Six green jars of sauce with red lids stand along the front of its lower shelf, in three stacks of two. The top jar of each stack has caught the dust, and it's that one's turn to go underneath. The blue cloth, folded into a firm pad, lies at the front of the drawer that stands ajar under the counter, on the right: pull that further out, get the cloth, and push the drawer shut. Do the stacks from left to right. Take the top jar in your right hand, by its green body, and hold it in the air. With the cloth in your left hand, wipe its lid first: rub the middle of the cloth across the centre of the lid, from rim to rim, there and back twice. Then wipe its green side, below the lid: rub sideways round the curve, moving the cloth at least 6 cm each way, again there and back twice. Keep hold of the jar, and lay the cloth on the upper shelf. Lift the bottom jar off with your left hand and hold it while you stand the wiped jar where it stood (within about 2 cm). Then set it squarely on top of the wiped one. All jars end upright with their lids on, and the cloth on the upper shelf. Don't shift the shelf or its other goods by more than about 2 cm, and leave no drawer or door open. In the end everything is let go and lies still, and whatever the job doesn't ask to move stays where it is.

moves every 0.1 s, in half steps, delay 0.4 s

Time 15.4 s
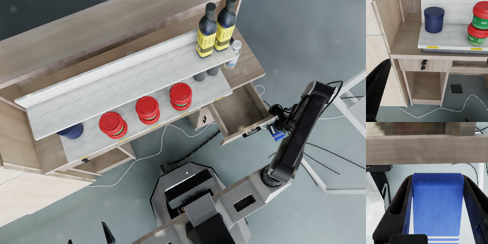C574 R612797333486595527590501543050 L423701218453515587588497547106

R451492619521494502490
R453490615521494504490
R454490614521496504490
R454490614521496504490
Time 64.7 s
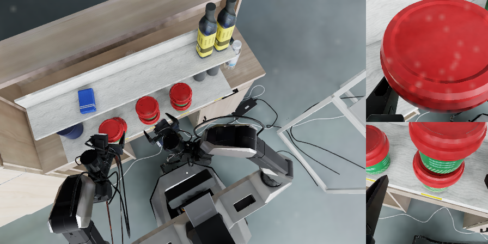C574 R472723316440538570576500565105 L429727309508539592600499492076

L499516502
L501514498
L502514496
L502514496
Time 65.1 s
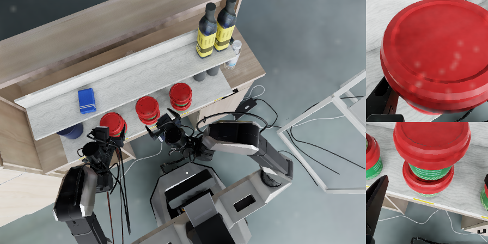C574 R472723318441538571577500564105 L428731314508537593600499492076

L501514498
L499514497
L499510497
L499508497
L499508497
L498506499
L500506500
L500504500
L501504498
L499504497
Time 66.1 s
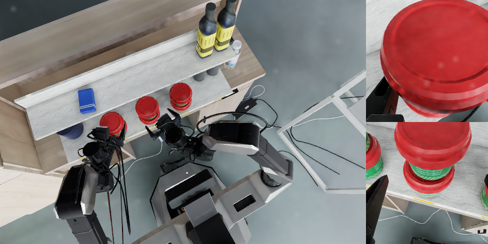C574 R472723318440538570576500565105 L428731314508536593600500492076

L501504498
hold
L500502500500500500525
L500502500500500500525
L500500500500500500519
L499492502
L500492500
L502494501
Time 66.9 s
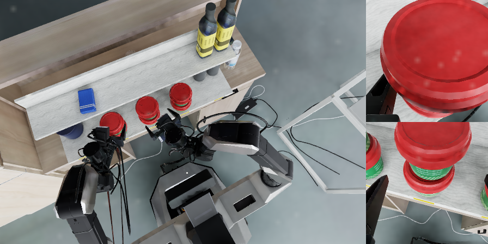C574 R472723318440538570576500565105 L428732314507538592600500493096

hold
L498492483
L495488466
L496480439
L492476424
L491466414
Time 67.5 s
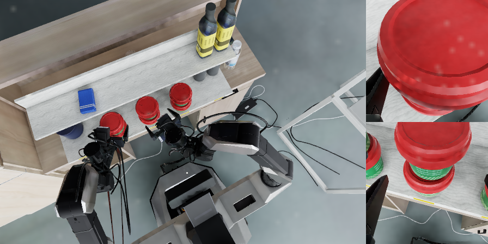C574 R472723318440538570576500565105 L428732312507538592600499492099

L490458416497498501500
L495418445493492501500
L497382476488488501500
L500346500495486502500
